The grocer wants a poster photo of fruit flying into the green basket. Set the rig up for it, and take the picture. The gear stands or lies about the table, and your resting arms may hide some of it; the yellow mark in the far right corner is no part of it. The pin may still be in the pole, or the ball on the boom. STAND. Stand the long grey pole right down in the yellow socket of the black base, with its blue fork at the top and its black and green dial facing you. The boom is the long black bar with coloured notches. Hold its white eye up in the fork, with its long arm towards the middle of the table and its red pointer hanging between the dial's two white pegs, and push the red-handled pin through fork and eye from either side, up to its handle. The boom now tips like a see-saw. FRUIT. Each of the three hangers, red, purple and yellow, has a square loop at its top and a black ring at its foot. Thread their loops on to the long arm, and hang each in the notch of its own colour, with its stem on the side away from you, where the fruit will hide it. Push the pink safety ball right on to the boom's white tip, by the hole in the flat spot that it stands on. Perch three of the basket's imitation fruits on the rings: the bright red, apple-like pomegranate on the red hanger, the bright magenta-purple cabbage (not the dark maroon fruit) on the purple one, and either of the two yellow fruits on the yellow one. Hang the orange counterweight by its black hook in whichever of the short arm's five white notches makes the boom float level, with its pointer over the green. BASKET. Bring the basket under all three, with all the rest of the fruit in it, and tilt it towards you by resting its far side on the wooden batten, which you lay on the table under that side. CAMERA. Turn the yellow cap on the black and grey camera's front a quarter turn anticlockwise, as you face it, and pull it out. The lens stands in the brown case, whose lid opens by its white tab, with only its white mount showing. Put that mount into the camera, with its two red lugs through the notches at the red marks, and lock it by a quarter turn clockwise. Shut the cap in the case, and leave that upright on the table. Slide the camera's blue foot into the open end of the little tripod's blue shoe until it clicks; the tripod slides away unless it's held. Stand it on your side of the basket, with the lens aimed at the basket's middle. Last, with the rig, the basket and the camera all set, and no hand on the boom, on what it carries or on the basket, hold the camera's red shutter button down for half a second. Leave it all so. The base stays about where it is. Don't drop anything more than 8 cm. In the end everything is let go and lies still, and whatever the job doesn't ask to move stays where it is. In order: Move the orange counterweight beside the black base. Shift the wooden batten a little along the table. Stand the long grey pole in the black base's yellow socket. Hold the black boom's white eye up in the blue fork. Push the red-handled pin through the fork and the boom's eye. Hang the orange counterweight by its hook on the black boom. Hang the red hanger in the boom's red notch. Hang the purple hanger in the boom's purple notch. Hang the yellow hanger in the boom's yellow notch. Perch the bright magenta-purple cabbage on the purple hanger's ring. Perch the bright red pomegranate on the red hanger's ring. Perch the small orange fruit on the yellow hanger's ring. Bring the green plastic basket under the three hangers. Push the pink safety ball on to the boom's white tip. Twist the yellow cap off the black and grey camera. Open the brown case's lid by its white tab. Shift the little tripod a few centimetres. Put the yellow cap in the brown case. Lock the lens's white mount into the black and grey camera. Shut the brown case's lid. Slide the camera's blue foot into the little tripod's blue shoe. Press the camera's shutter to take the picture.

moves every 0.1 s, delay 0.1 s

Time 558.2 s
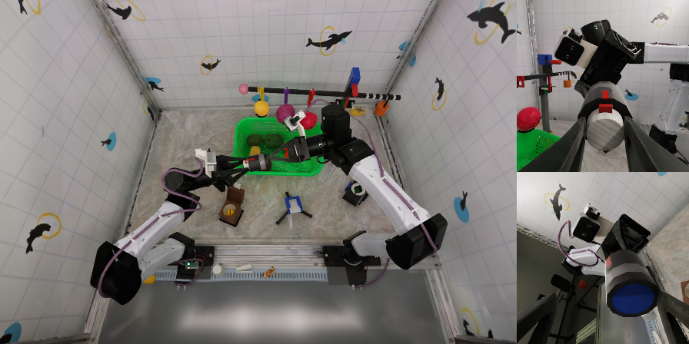C560 R507639345403514482503585552080 L487648343595474515515498401029

R500512512497502497500 L499497502
R500511512497502498500 L499497502
R500509510497502498500 L499497501
R501506506 L499498500
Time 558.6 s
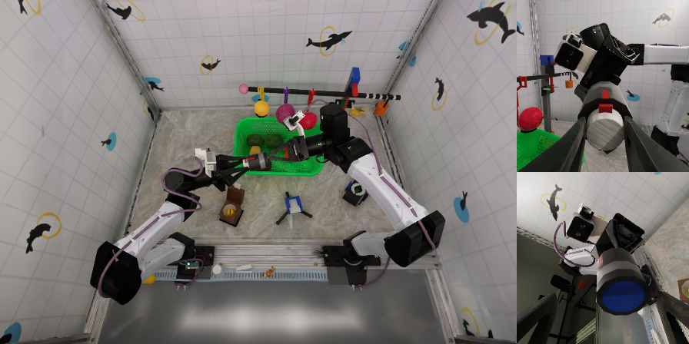C560 R507641347403515483505586550080 L487647343595474516516498401030

R500503502 L499498500
R500502501 L499498500
R500502501 L499498500
L500498499
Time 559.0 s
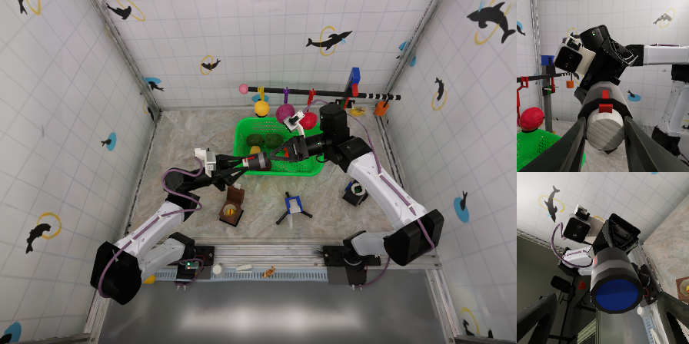C560 R507641348403516483506587549080 L487647344595474517517498401030

L500498499
hold
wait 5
R499509498498500500500
R498516496496500499500
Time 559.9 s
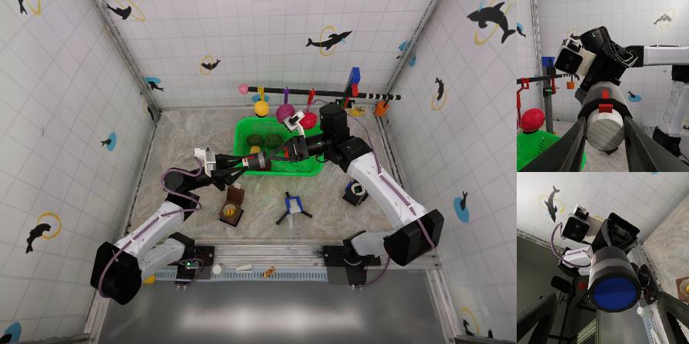C560 R507642348403516483506587549080 L487647344595473517517498401030

R496515496497500501500
R495505497500500504500
R492493498504500506500
R490485496506500507500
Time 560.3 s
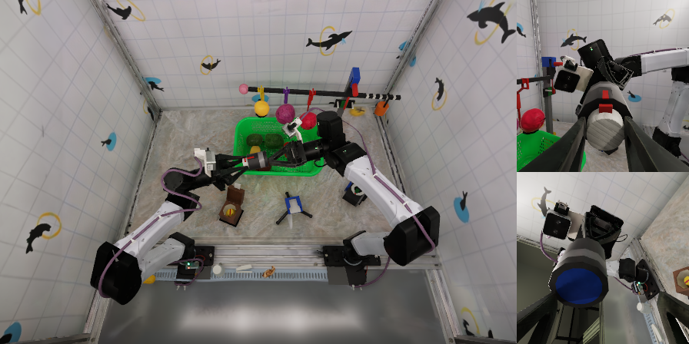C560 R506650349403516483508590542080 L487647344595473517517498401030

R488481494507499507500
R486482492506499506500 L501502499
R488485491505499505500 L502504499498501501490
R487487491505499504500 L503507500496501502490
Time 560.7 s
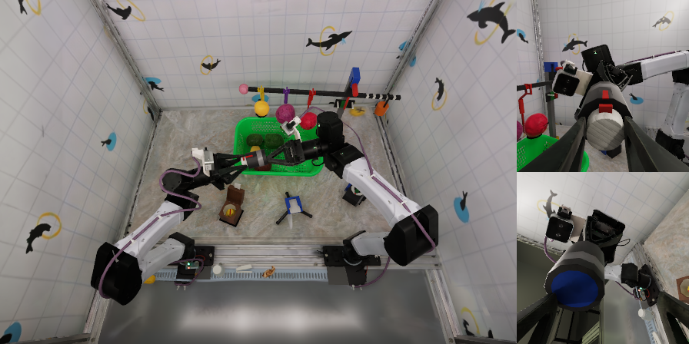C560 R505647349402512483503589545080 L486645344594471517518502402030

R486490491504500503500 L504509501495502502490
R486491491504500502500 L504510502495502503490
R485493492503500502500 L505511502495502503490
R483494492503500501500 L505512502494502503490
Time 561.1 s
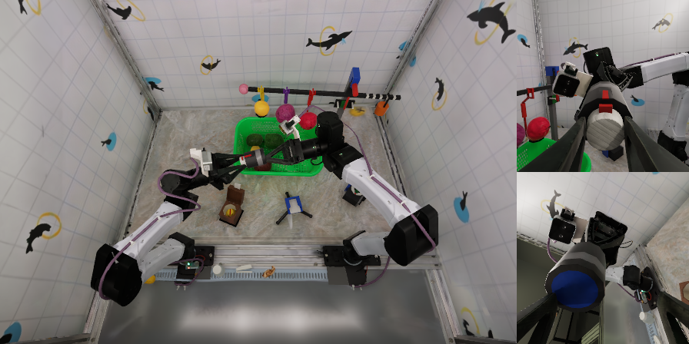C560 R504646349402511483502589546080 L485644343594470517519503402030

R483494492503500501500 L506512502494502503490
R482495492 L506513502493503503490
R483495493 L506513503493503504490
R483495493502501501500 L506514503493503504490
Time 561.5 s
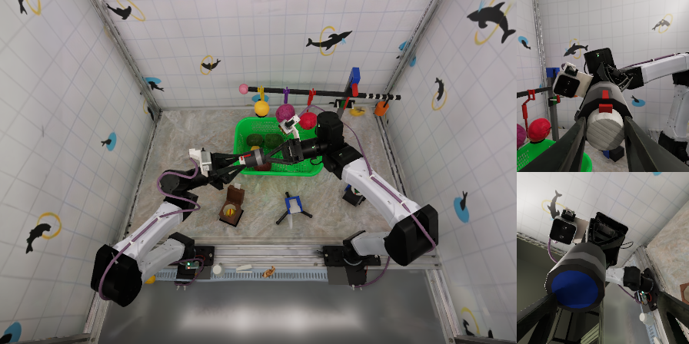C560 R504646349402511483502588547080 L485643343594469517520504402030

R484496493 L507514503493503504490
R484496493 L508514502493503504490
R484497492 L508515502492503504490
R484497492 L508515502492503504490
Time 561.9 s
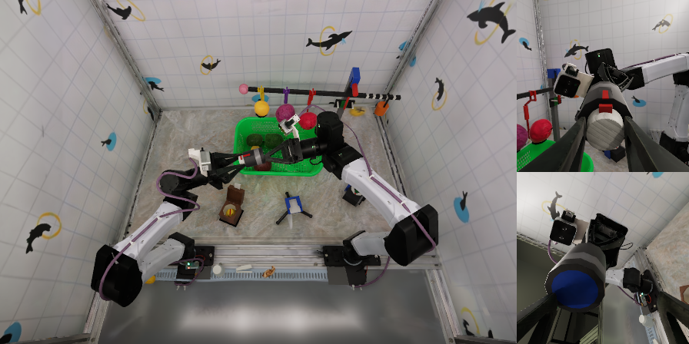C560 R503645349402510484502588547080 L485643343593469518520505402030

R485497492 L508515502492503504490
R485498493 L508516503492503504490
R485498493 L508516503492503504490
R485498493 L508516503492503504490
R485498493 L508516503492503504490
R485498493 L508516503492503504490
R485498493 L508516503492503504490
R485498493 L508516503492503504490
R485498493 L508516503492503504490
R488498493501501500515 L508516503492503504490
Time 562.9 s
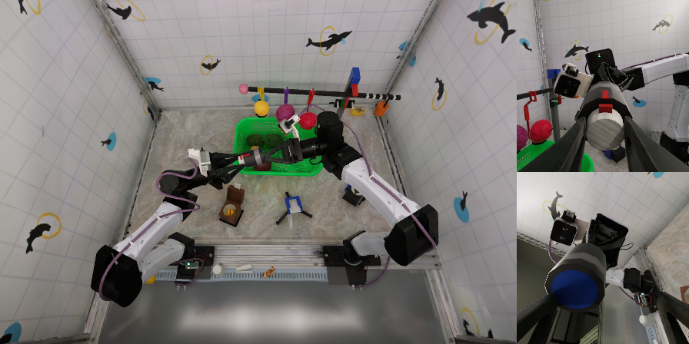C560 R503645349402510484501588548080 L485643343593469518520505402030

R491498494501501500515 L508516503492503504490
R494498494501500500509 L509517503491503504490
R496497493 L509520504490503505490
R498497493 L509520504490503505490
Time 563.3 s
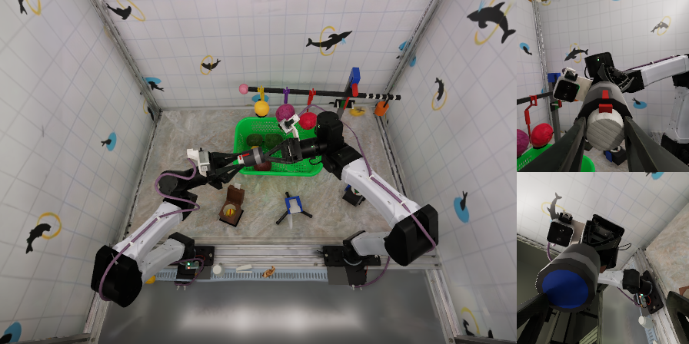C560 R503645350402511485502588548095 L484641343593468517520507402030

R501497494 L509520504490503505490
R503496494 L509520504490503505490
R504496494 L509519504491503505490
R504494494 L507517503492503504490
R504493493 L505513502494502503490
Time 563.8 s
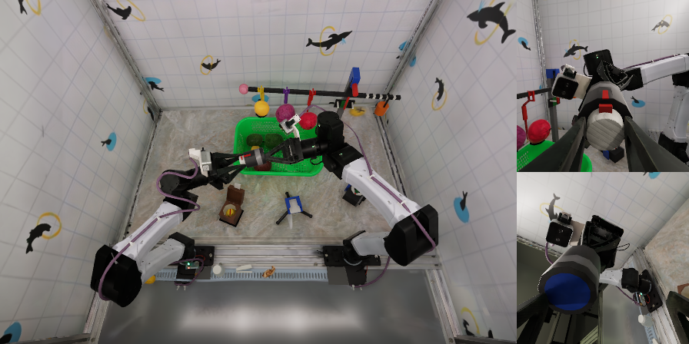C560 R504646350402511485503589546095 L486643343594470517519503402030

R502492492503499501500 L503510501496502502490
R501491491503499502500 L502508501497501502490
R501491491503498502500 L500503500
R501491491503498502500 L496496498503499498490
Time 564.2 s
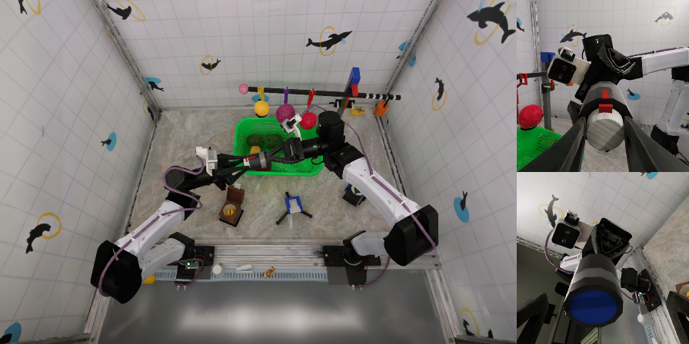C560 R505647351402512486504589546095 L488648345596476517516495401030

R501491491503498502500 L495491496505499497490
R501491491503499502500 L495491496505499497490
R500493493503499501500 L495490496505499497490
R499496495 L496491496505499498490
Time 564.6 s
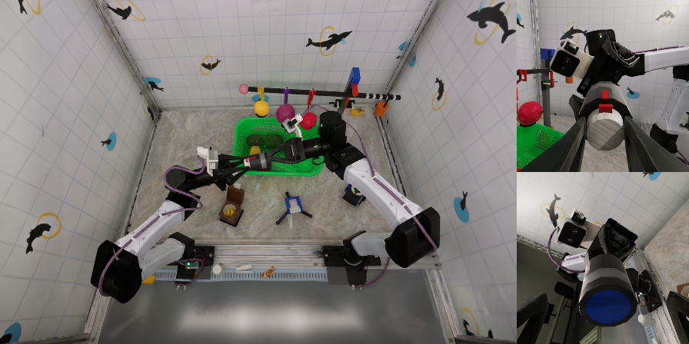C560 R505645349402511486503588548095 L488649344596476517516495401030

R498500499 L497494498503499498490
L499498500
hold
L500501503
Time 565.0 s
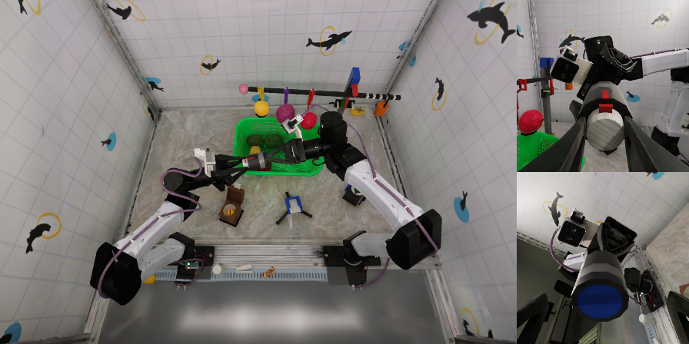C560 R505644348402511485502587548095 L487646343595473516516499401030

L500501503
L500501503
L500501503
L500501502
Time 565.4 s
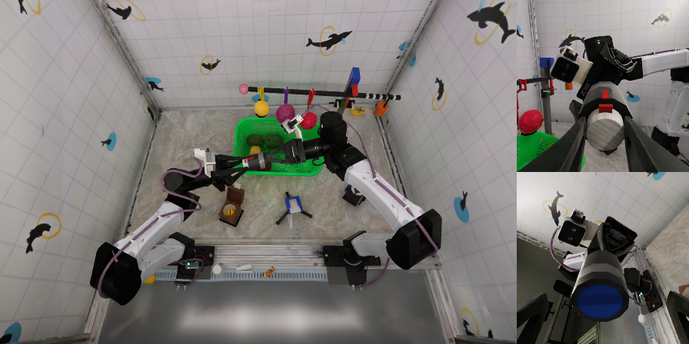C560 R505644348402511485502587549095 L487647343595473516516499401030

L500501502
L500501502
L500501502
L502501503
L504500504500500500490
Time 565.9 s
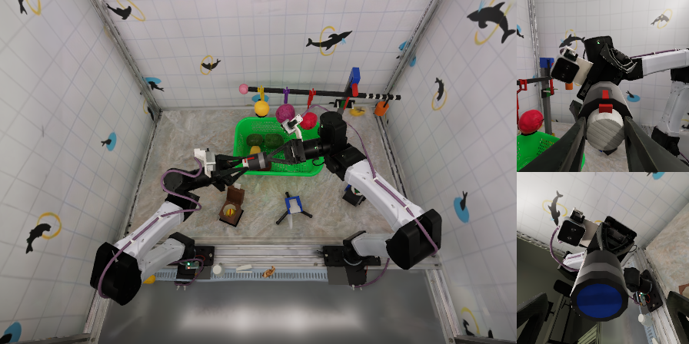C560 R505644348402511485502587549095 L487646343595473516516499401030

L507501504
L508500505
L509497504
L510495502
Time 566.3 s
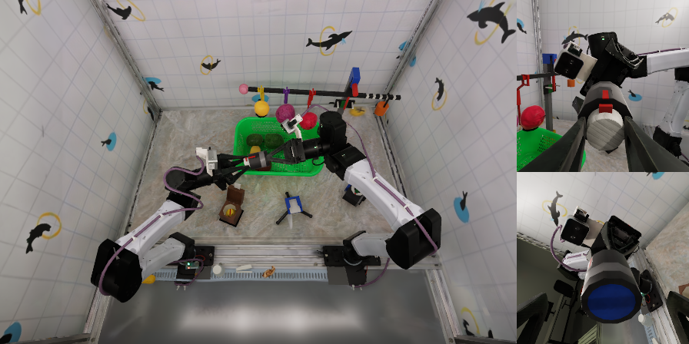C560 R505644348402511485502587549095 L488648345595474518517496402030

L510493501504500499490
L510491501505500499490
L508489501505500499490
L507488501505500499490
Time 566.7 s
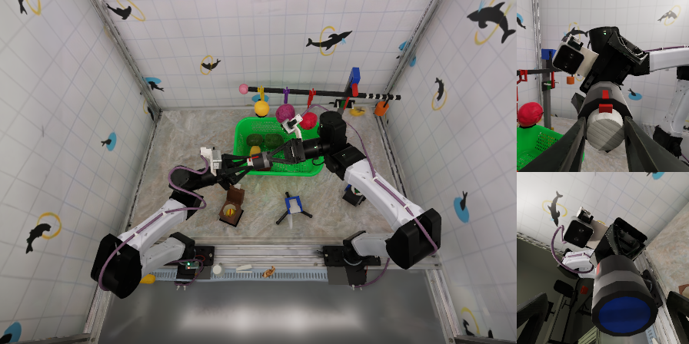C560 R505644348402511485502587549095 L490650346595475518517494402030

L506487500506500499490
L505487499505500499490
L504488498505501499490
L504489498504501499490
